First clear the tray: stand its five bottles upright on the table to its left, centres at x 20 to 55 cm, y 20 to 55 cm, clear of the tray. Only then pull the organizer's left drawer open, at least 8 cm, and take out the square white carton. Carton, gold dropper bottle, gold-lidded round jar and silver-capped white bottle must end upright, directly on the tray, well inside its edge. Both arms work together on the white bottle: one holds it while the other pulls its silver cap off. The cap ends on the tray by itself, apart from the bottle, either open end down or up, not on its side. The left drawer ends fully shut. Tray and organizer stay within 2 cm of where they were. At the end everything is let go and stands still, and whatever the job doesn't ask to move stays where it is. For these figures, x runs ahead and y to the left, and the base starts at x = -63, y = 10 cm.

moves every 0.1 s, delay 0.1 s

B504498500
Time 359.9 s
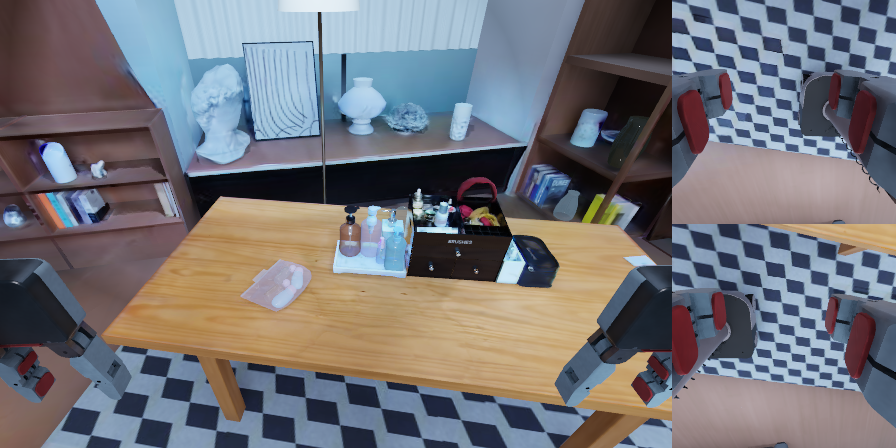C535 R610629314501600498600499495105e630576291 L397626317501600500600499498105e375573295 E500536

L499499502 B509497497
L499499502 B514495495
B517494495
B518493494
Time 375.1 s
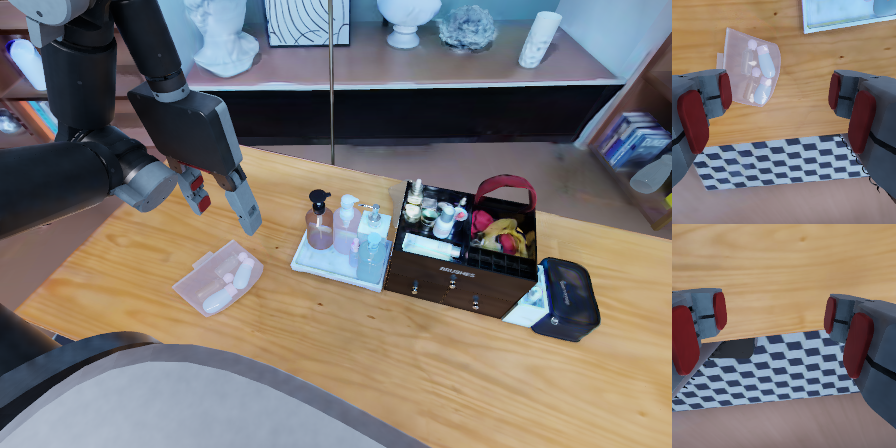C552 R635626258500600498588499452106e642572228 L444622353501600500589499455106e414569342 E527552

hold
hold
hold
hold
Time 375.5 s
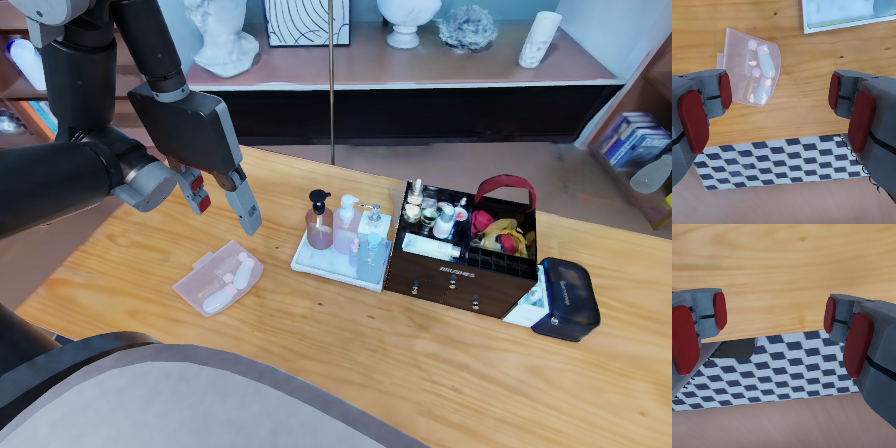C552 R635626258500600498588499452105e642572228 L444622353501600500589499455106e414569342 E527552

hold
hold
hold
hold
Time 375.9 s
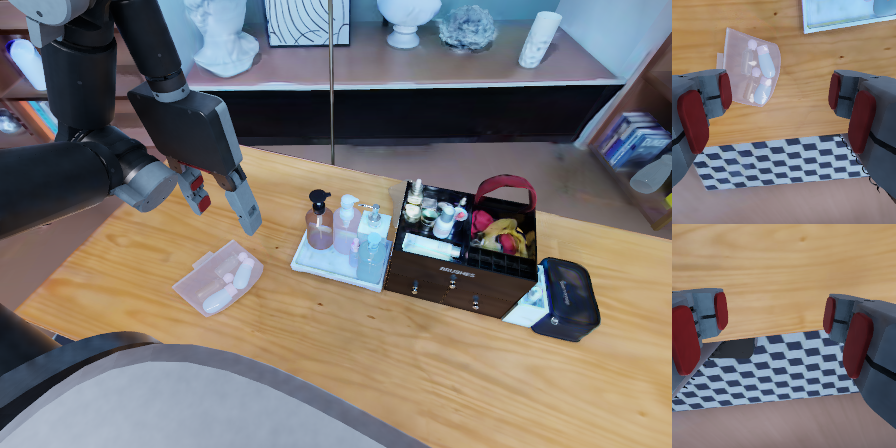C552 R635626258500600498588499452104e642572228 L444622353501600500589499455106e414569342 E527552

hold
hold
hold
hold
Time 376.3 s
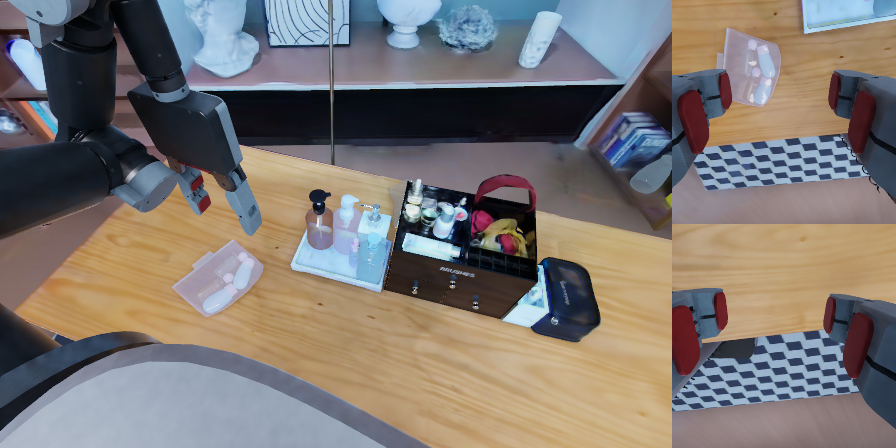C552 R635626258500600498588499452105e642572228 L444622353501600500589499455106e414569342 E527552

hold
hold
hold
hold
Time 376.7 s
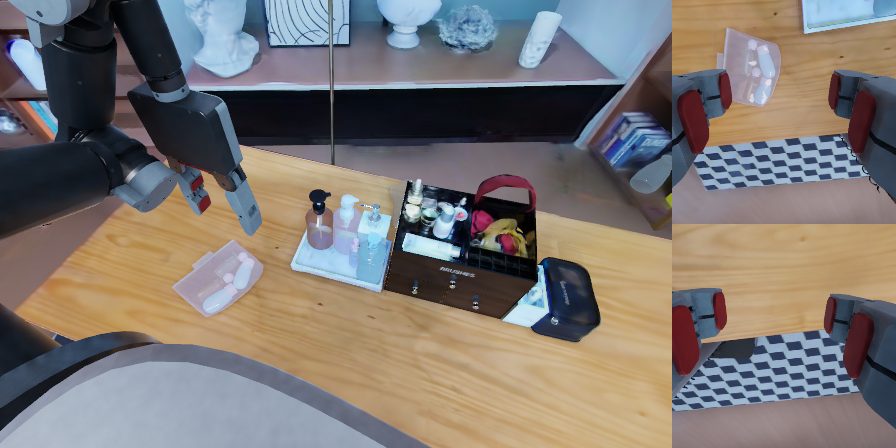C552 R635626258500600498588499452105e642572228 L444622353501600500589499455106e414569342 E527552

hold
Le500500500
L502501499499501499500e500501500
L505501499499503498500e500502499
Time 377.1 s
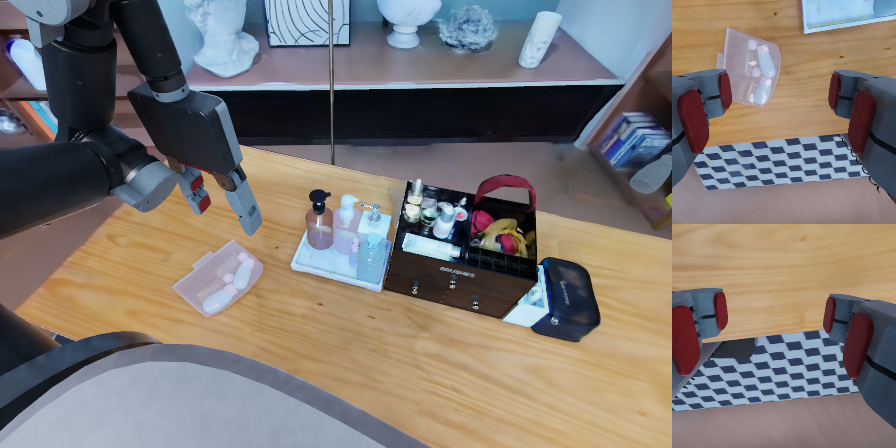C552 R635626258500600498588499452104e642572228 L444622353501600500589499455106e414569342 E527552

L508502499498503497500e500503499
L510502498497504496500e499504499
L512502498497505494500e499505499
L514503499497506493500e499506498
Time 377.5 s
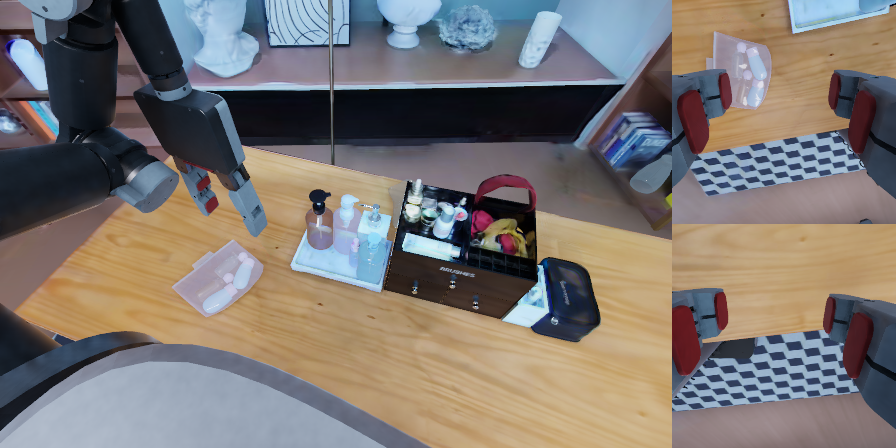C552 R635626258500600498588499452105e642572228 L448622352507600496586493450106e414570342 E527552

L516503499497507493500e500506498
L517502500497507492500e500506498
L518502501498508491500e499507498
L520502501498508490500e500508497
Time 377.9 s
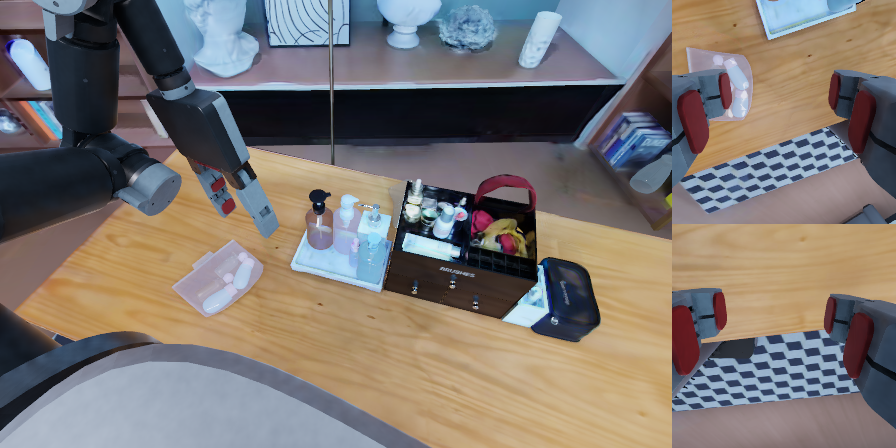C552 R635626258500600498588499452105e642572228 L455623352518598491578480441106e414573341 E527552

L520502503498508489500e500508497
L520502505499509489500e500508497
L520501506500509488500e500508497
L520501508501509488500e500509496
